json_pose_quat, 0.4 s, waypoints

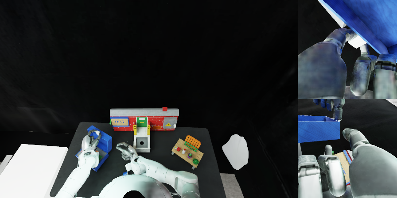R 436 171 146, 13 96 27, -70 -10 71, 37, tips -54 -68 200, -51 -114 199, -26 -72 102, -8 -80 92, 10 -88 83. L 517 322 195, 84 -46 -28, 48 88 0, 21, tips -43 82 191, -43 112 191, -23 77 100, -6 82 91, 13 89 80. Camera -47 -36 1183, 68 -1 -73, 2 -100 3
{"right": {"position": [0.436, 0.171, 0.146], "rotation": [0.338, -0.181, 0.578, 0.720], "gripper": 0.037, "thumb": [-0.054, -0.068, 0.200], "index": [-0.051, -0.114, 0.199], "middle": [-0.026, -0.072, 0.102], "ring": [-0.008, -0.080, 0.092], "little": [0.010, -0.088, 0.083]}, "left": {"position": [0.517, 0.322, 0.195], "rotation": [0.581, 0.195, 0.776, -0.149], "gripper": 0.021, "thumb": [-0.043, 0.082, 0.191], "index": [-0.043, 0.112, 0.191], "middle": [-0.023, 0.077, 0.100], "ring": [-0.006, 0.082, 0.091], "little": [0.013, 0.089, 0.080]}}

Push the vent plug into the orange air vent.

{"right": {"gripper": 0.038, "thumb": [-0.054, -0.069, 0.200]}, "left": {"position": [0.518, 0.322, 0.199], "rotation": [0.586, 0.198, 0.773, -0.146], "gripper": 0.039, "thumb": [-0.047, 0.075, 0.194], "index": [-0.046, 0.119, 0.194], "ring": [-0.006, 0.082, 0.090]}}
